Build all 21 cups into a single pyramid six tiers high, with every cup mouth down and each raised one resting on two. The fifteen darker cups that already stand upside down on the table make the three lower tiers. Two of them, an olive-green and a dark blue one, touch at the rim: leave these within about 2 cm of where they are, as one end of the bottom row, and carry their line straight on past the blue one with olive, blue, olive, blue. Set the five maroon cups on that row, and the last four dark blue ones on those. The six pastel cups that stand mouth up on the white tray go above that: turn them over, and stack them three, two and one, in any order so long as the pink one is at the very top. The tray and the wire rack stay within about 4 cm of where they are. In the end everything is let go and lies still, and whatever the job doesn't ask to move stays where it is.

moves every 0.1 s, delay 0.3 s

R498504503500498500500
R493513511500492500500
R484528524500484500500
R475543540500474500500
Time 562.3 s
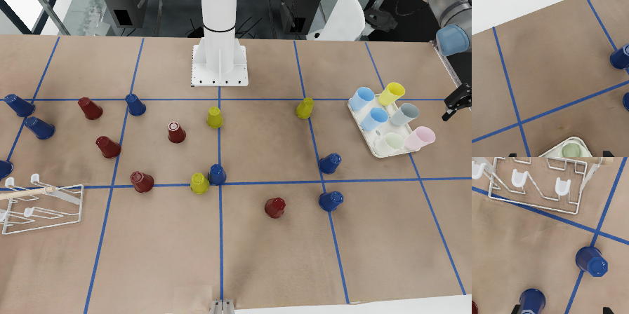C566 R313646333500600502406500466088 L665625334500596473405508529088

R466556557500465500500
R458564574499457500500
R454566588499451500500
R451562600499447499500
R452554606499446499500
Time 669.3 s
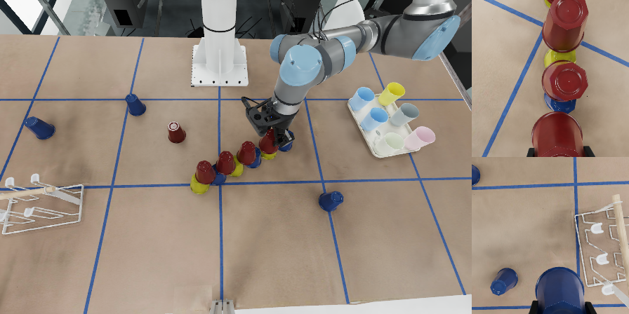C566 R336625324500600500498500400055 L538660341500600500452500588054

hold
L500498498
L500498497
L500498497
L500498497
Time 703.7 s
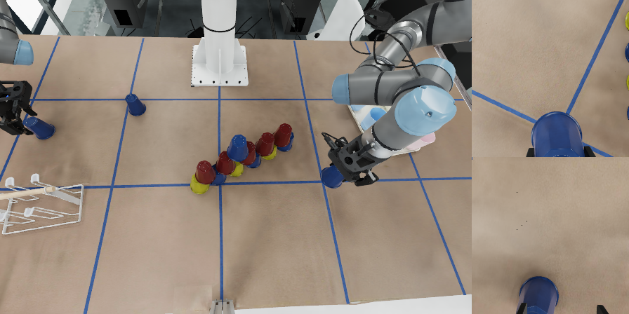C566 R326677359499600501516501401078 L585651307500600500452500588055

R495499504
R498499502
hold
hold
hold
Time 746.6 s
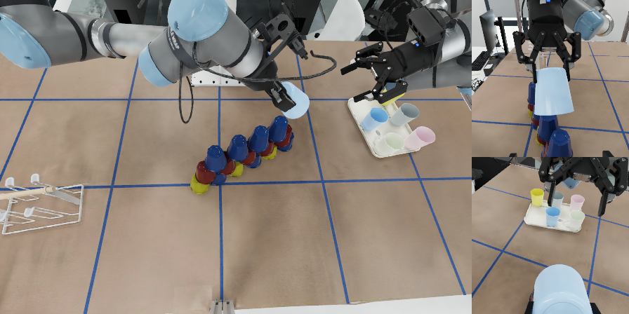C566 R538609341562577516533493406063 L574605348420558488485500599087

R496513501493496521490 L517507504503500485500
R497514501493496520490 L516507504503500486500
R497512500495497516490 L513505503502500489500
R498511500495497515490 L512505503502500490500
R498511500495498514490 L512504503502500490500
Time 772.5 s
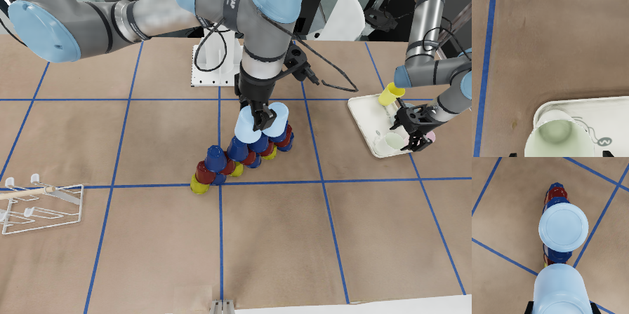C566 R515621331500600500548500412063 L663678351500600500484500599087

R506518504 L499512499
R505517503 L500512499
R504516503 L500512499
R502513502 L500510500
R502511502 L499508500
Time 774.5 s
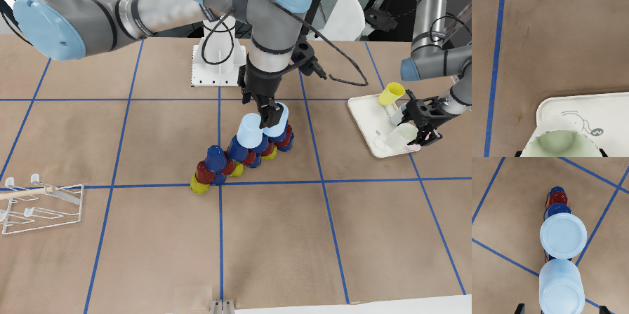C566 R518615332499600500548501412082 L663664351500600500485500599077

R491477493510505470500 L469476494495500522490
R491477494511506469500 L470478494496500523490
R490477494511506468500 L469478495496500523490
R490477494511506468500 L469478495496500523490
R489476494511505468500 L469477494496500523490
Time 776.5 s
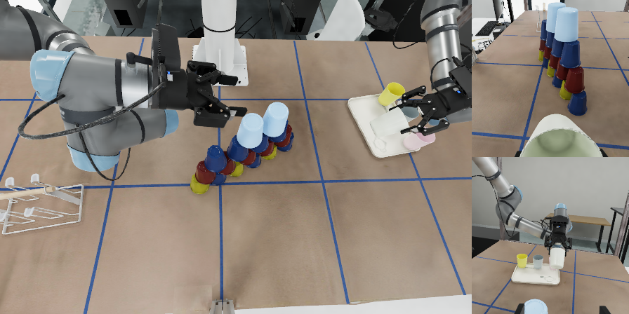C566 R509589325595527517519496402082 L628637345422561488484500599077

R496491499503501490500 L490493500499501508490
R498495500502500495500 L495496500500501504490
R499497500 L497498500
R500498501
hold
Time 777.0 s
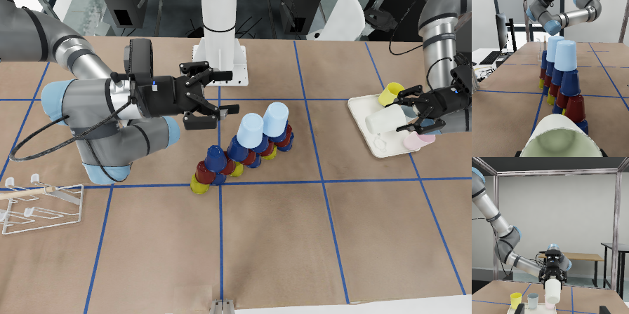C566 R507584324599502515515500401082 L621632344412546486485500599077

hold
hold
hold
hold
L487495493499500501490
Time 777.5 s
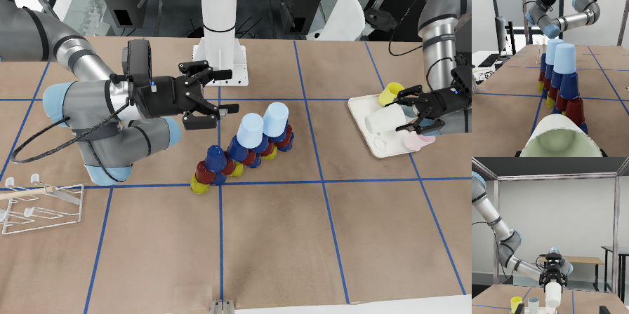C566 R506583324599500515515501401082 L621632344412545487485500599077

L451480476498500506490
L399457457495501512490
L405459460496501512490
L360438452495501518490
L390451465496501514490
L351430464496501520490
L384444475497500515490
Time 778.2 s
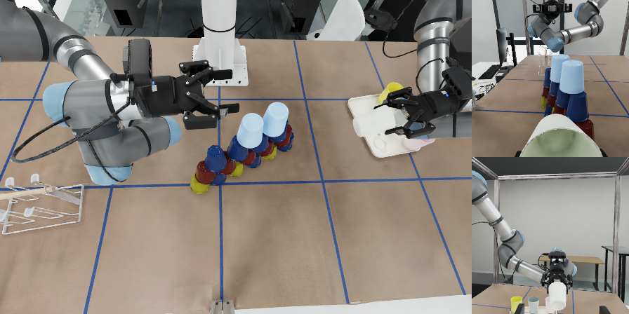C566 R507583324599500516516500401082 L600623335408537486486501599077

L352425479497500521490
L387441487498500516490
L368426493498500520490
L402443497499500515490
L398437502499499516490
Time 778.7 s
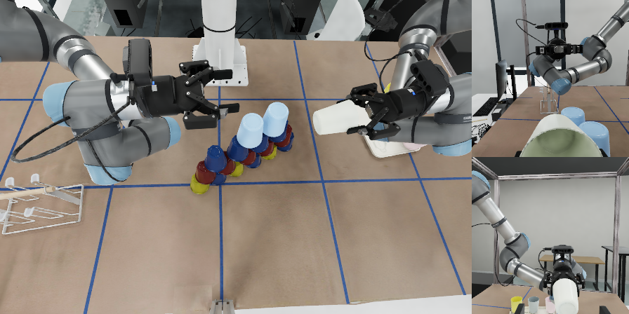C566 R507583324599500516516500401082 L564607327403521486486502599077

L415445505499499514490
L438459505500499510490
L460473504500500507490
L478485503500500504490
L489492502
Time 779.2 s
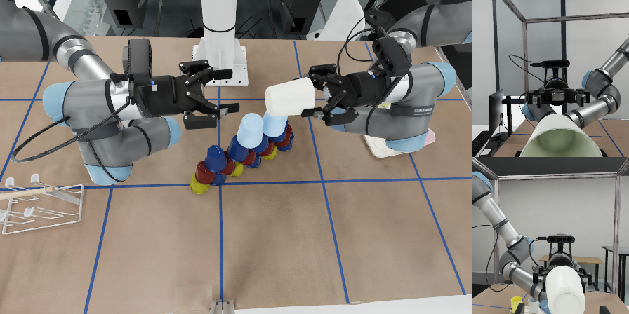C566 R507583324599500516516500401082 L532589326401504485485500599077

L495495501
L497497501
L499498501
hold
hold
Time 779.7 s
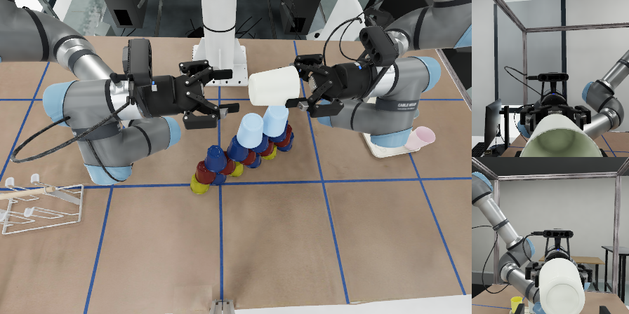C566 R507583324599500516516500401082 L525584327401500485485500599077

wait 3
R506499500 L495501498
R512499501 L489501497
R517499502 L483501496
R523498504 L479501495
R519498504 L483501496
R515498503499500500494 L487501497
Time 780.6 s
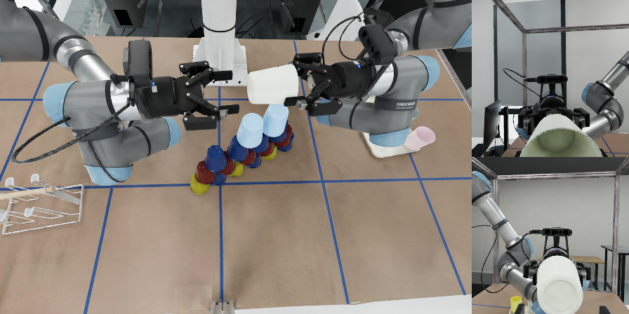C566 R508584324599500515515501401082 L523583327401500485485500599077

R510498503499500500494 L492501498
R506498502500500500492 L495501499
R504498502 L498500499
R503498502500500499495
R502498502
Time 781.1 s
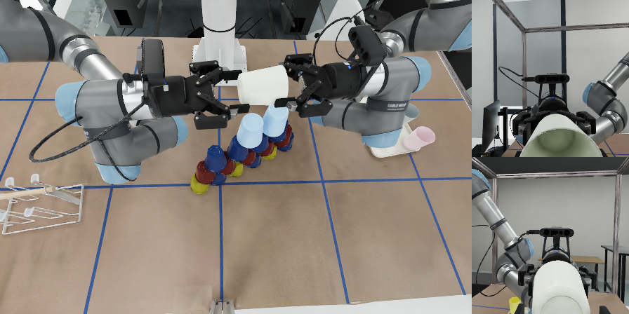C566 R512584324599501515515500401081 L519583327401500485485500599077

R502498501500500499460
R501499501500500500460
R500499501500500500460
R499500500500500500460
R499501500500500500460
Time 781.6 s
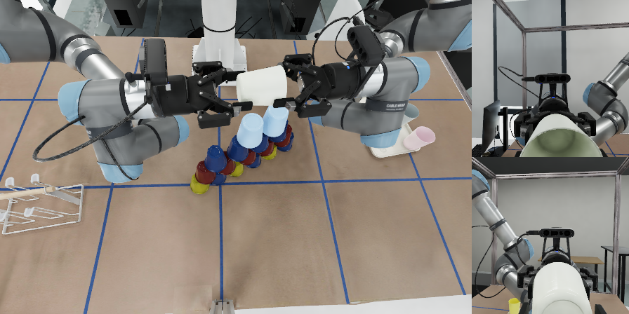C566 R512583325599500515515500401074 L519583327401500485485500599077

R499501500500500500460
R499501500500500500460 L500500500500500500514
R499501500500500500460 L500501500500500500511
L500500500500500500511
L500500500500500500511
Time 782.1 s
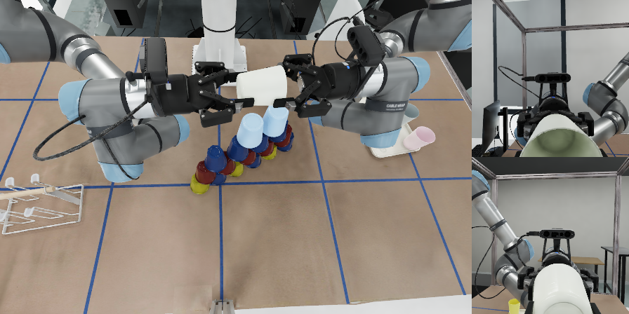C566 R513583325599500515515500401063 L519583327401500485485500599077

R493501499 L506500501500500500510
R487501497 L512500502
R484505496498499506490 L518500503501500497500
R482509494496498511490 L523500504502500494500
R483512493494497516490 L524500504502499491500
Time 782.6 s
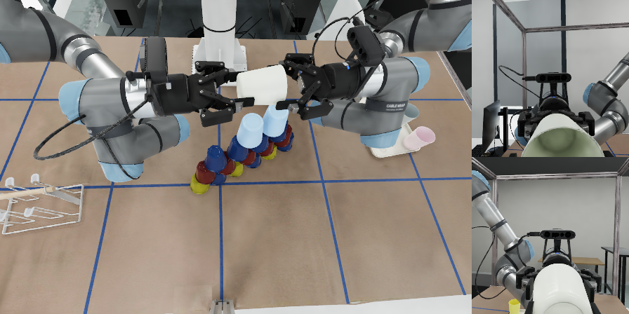C566 R513583325599500515515500401063 L519583326401500485485500599087

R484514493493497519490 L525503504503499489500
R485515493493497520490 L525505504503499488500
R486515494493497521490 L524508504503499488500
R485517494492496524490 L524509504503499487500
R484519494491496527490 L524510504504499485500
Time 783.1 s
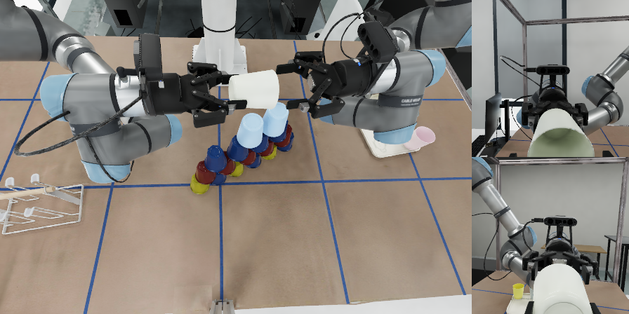C566 R509585325598511517518498402063 L524584327401506484484499599087

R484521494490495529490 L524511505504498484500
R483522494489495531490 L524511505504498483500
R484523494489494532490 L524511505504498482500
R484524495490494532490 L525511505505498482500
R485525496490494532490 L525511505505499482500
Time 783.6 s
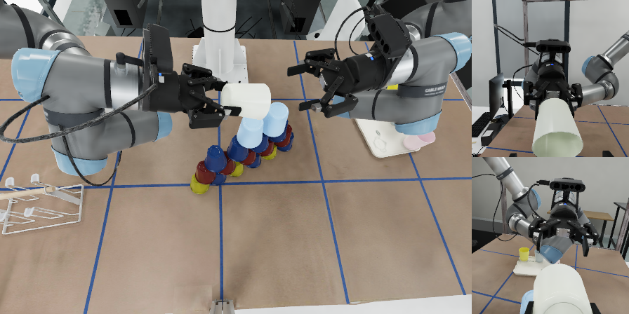C566 R505590323591538519522494403063 L531587328404521484483498599087

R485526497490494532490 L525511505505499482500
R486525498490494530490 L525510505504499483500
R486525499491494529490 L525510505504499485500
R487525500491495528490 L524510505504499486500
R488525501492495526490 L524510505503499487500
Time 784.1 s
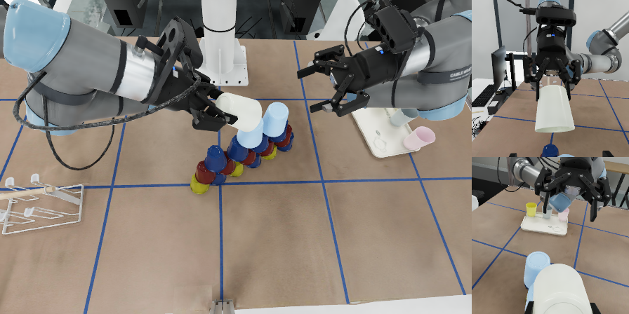C566 R503597321573566517530492405063 L538591329410540483481497598087

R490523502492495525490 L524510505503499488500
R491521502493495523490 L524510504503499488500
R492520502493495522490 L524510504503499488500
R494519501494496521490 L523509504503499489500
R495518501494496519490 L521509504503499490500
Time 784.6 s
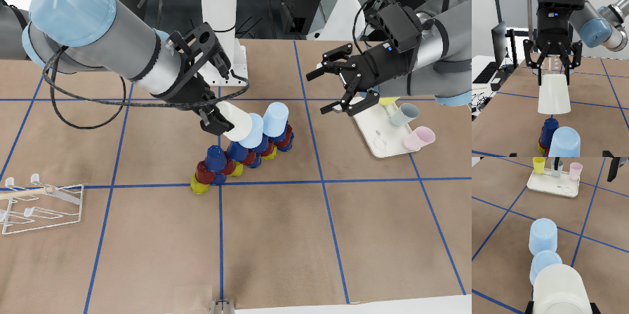C566 R500604321552585514536493407063 L545594330417553484479497598087

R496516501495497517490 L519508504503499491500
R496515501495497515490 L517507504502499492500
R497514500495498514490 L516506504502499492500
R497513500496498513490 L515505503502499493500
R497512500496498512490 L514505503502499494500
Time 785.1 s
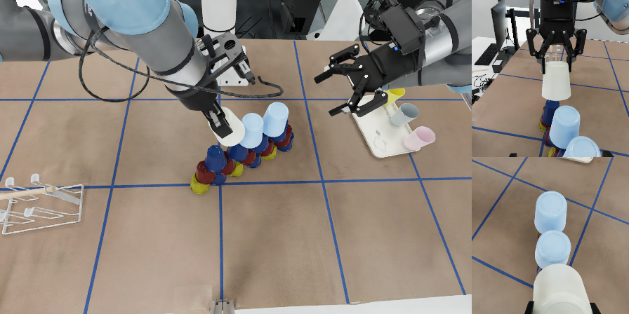C566 R498610321531595509542495409063 L552597331424563485478496597087

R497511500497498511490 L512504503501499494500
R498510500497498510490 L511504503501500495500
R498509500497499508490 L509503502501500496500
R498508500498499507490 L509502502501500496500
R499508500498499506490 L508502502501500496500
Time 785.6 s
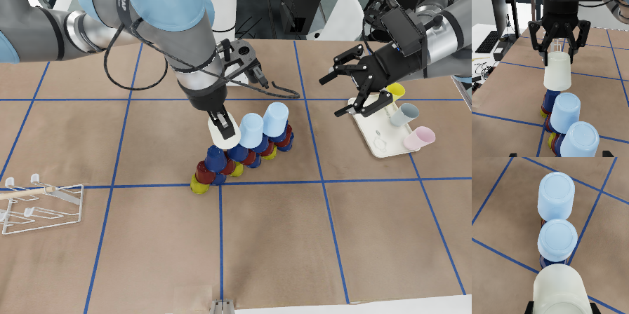C566 R498613322519598506544497410063 L555599332428568485476496597087

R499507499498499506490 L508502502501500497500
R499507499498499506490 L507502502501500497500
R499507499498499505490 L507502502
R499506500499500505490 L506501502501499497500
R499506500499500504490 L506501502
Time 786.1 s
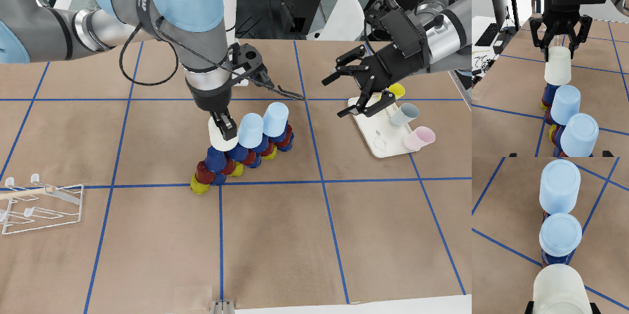C566 R497615322512599504546498411063 L557600332431571486476496597087

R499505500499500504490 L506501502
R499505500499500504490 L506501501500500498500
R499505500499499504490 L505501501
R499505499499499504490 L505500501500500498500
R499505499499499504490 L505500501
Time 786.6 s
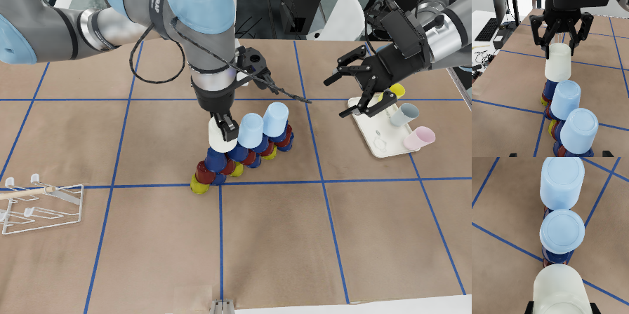C566 R497617322507600502546499411063 L559601333433573486476496597087

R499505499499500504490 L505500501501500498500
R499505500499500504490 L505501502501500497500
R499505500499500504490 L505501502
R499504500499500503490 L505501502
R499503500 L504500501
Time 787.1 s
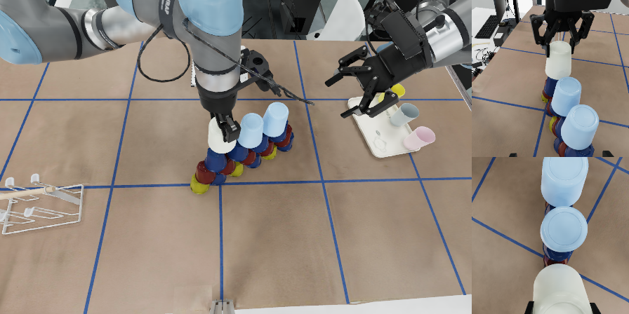C566 R497618322503600501547499412063 L560601332435575487476496597087

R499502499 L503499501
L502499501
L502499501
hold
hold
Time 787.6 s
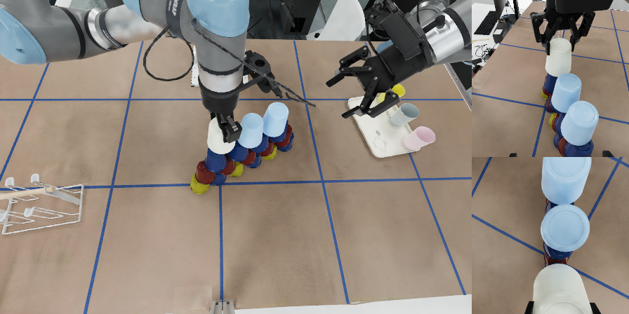C566 R497619322501600500547500412063 L561602333436576487476496597087

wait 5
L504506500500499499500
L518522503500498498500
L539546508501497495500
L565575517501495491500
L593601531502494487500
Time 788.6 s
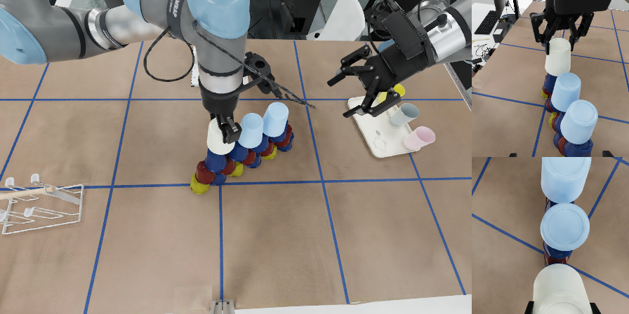C566 R497619321500600500547500412063 L562602333436576487475496597087

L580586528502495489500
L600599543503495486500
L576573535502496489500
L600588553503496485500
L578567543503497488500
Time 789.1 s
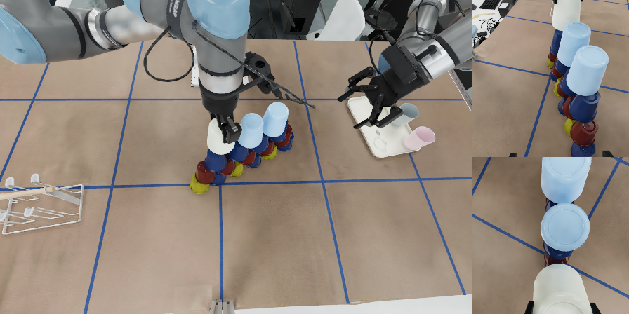C566 R497619322500600500547500412063 L581623338444582485470497595087

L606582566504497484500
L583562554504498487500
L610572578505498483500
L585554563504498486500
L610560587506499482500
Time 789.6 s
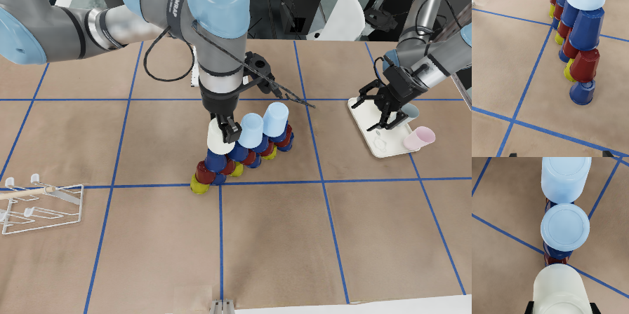C566 R497619322500600500547500412063 L608646351456589485466499594087

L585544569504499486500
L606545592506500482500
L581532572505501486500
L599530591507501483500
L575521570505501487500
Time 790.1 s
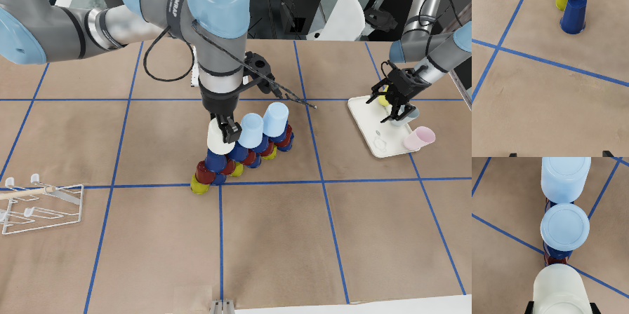C566 R497619321500600500547500412063 L638664372472595488465501593087

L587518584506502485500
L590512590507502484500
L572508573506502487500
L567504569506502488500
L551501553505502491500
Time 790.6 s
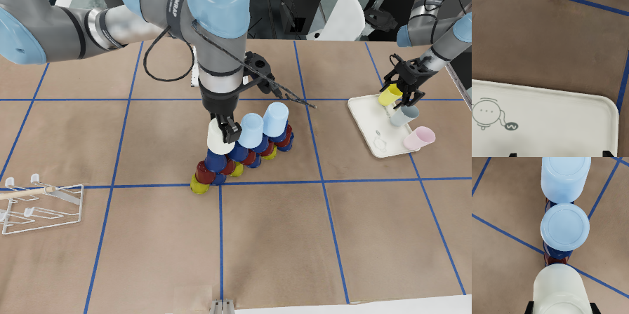C566 R497619321500600500547500412063 L665672396487599494465501594087

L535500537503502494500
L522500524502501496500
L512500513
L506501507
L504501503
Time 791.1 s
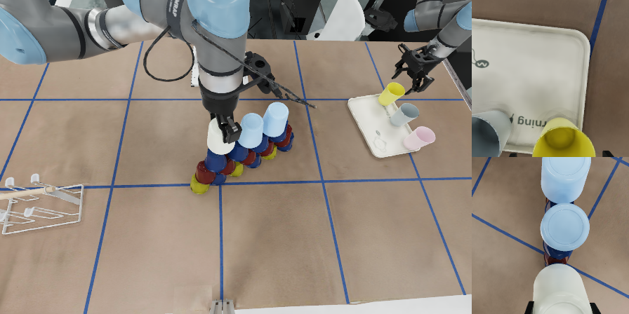C566 R497619321500600500547500412063 L683673414498600499467500595087

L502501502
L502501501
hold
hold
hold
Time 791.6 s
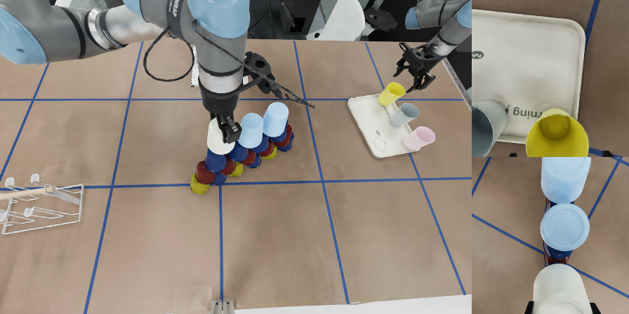C566 R497619321500600500547500412063 L686673416500600500468500595087

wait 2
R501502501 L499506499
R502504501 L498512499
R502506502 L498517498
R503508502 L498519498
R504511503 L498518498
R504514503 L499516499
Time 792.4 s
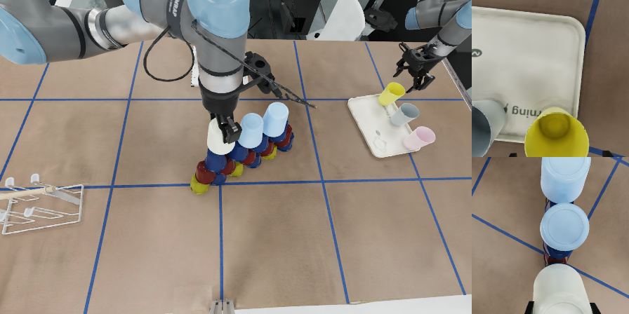C566 R497619321500600500547500412063 L686675417500600500468500595087

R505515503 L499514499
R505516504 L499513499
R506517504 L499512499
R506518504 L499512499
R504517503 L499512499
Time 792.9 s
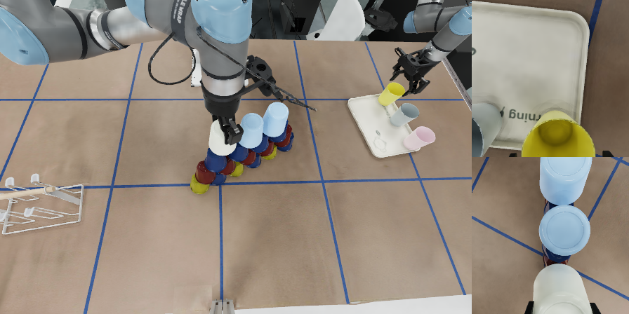C566 R498622322500600500547500412063 L686680416500600500468500595087

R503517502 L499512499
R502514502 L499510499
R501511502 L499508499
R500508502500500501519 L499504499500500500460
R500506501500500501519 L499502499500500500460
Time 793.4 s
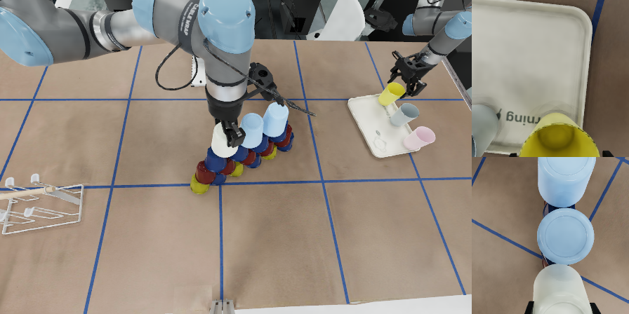C566 R499626322500600500547500412063 L686684416500600500468500595087

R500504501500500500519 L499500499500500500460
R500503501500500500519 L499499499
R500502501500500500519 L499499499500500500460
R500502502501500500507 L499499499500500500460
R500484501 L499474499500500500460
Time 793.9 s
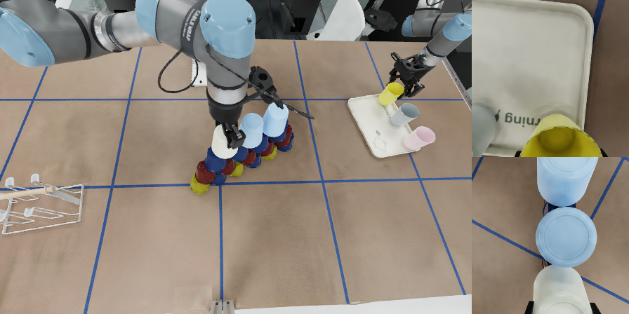C566 R499628322500600500547500412069 L686685416500600500468500595077

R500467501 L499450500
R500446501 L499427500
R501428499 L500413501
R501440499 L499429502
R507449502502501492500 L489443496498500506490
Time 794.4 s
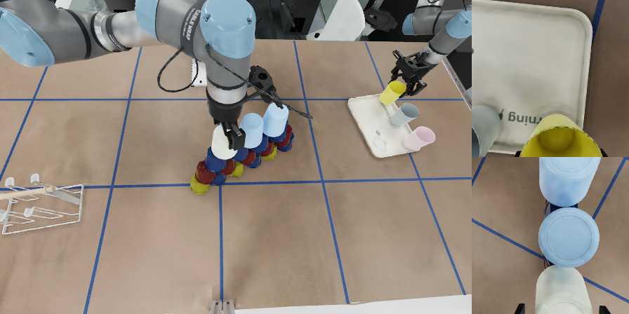C566 R499626323500600501547501412082 L686680416500600500468500595077

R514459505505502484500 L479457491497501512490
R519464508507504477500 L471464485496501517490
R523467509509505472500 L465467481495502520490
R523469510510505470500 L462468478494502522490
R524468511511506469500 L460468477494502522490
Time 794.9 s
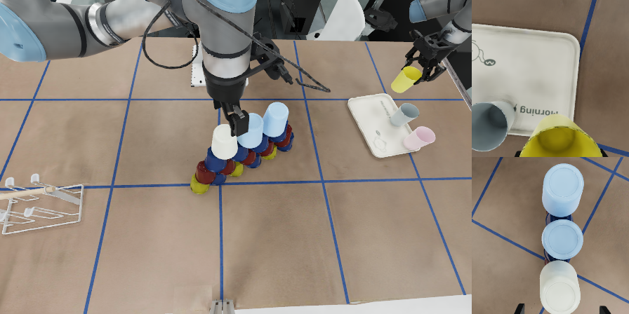C566 R501610324505600502547500412082 L684660415496600499468500595077

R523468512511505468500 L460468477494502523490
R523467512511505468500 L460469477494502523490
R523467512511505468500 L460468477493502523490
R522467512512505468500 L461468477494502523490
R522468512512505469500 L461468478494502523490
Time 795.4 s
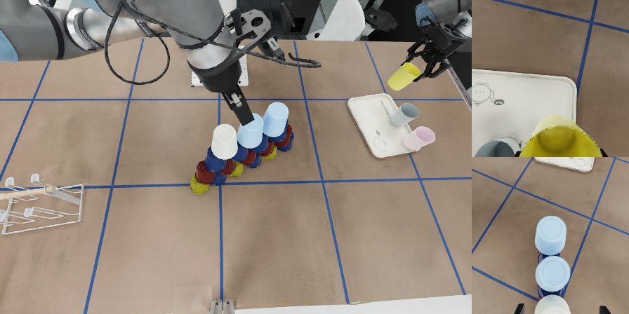C566 R509602327536593511540495409082 L672651409474596494470498595077

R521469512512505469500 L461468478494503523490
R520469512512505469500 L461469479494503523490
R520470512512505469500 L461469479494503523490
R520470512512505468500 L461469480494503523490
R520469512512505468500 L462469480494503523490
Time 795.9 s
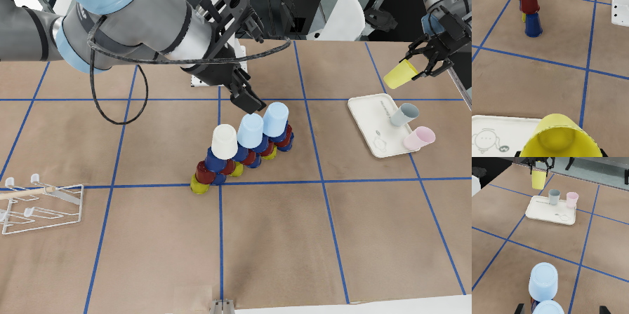C566 R517592330566574517533493406082 L660641402451587489473497596077

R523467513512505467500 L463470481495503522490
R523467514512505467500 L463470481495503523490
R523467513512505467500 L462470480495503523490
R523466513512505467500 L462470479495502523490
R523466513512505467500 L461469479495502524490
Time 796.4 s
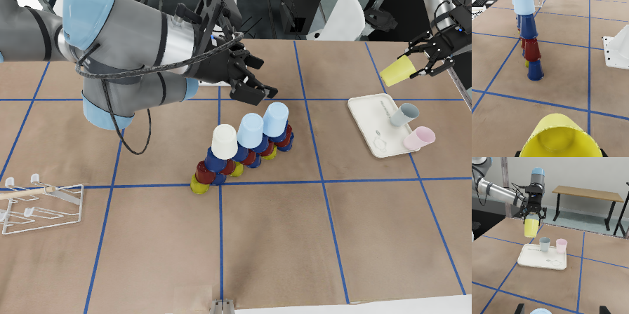C566 R523584333587546519524494403082 L648632395432572485476497597077

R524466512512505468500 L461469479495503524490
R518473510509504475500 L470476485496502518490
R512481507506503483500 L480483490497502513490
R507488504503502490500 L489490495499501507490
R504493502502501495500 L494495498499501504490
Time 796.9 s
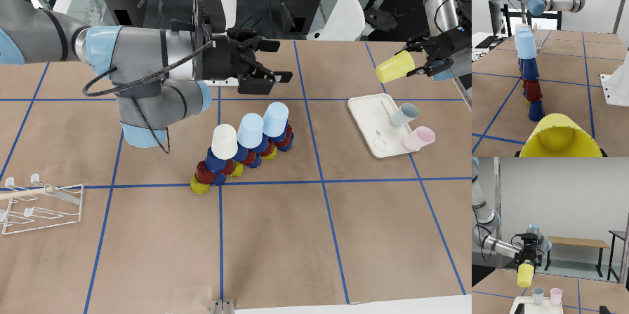C566 R531575336598512517517498401082 L636623389417553483479497598077

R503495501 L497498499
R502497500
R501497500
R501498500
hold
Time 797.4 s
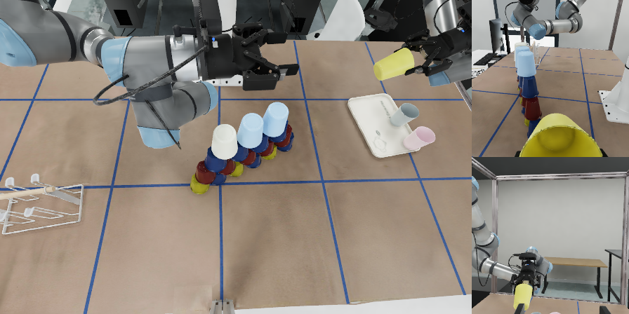C566 R533571338599500515515500401082 L632619387412545484480497598077

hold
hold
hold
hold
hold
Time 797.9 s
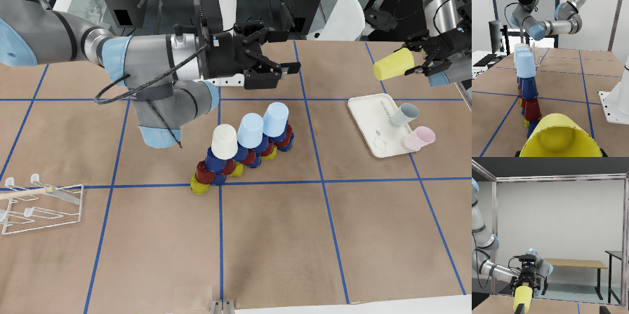C566 R533571338599500515515500401082 L632619387412545484480497598077

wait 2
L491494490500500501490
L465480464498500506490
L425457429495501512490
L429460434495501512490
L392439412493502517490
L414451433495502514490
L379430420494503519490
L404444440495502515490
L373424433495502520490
